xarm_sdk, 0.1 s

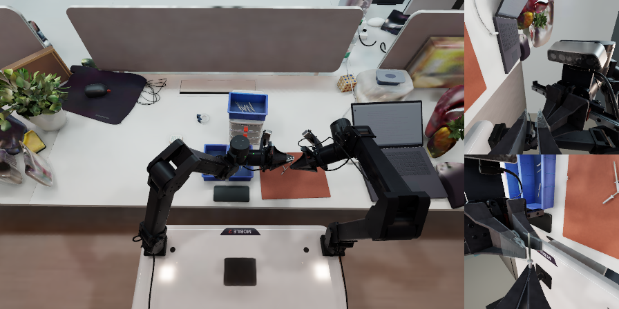R 227 -166 177, -1 76 -65, -2 -65 -76, 2. L 260 -155 173, 0 -100 -2, 1 -2 100, 8. Camera -155 44 937, 49 0 -87, 0 -100 0
right.set_servo_cartesian([227.4, -166.1, 177.1, -130.3, 1.2, -0.3])
right.set_gripper_position(20)
left.set_servo_cartesian([259.7, -155.0, 173.2, 90.9, 0.7, 0.0])
left.set_gripper_position(79)

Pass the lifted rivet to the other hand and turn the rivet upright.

right.set_servo_cartesian([227.3, -165.6, 177.3, -130.3, 1.2, -0.2])
right.set_gripper_position(0)
left.set_servo_cartesian([260.1, -155.9, 170.4, 91.1, 1.2, 0.0])
left.set_gripper_position(0)
